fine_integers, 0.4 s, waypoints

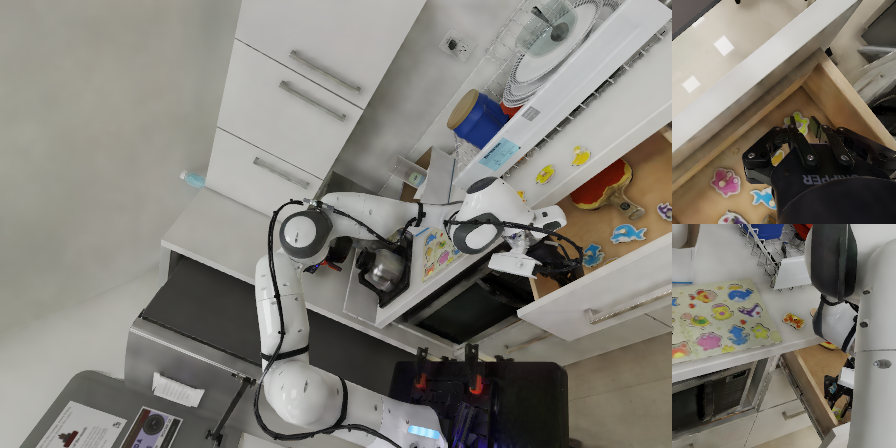R 412 -239 -132, -29 14 -95, 42 91 1, 32. Camera -26 -774 567, 49 86 -16, 31 -34 -89
41154,-23921,-13234,-5988,-27556,-1116,3201

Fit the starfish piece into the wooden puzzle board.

41565,-24433,-14225,-6058,-27631,-984,3225
